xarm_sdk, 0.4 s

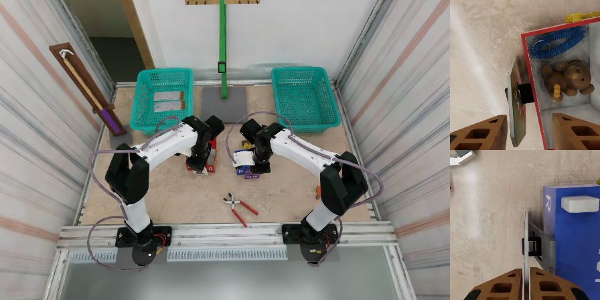R 227 -112 92, 0 12 -99, 100 8 1, 3. L 256 101 92, 3 9 -100, 96 -30 1, 31. Camera -172 -3 950, 49 0 -87, -1 -100 -1
right.set_servo_cartesian([226.8, -111.6, 92.3, 179.6, -6.9, 94.6])
right.set_gripper_position(24)
left.set_servo_cartesian([256.0, 101.2, 92.5, 179.7, -5.6, 72.8])
left.set_gripper_position(283)

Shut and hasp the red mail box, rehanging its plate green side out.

right.set_gripper_position(0)
left.set_servo_cartesian([253.3, 103.9, 93.5, 180.5, -6.2, 72.5])
left.set_gripper_position(273)
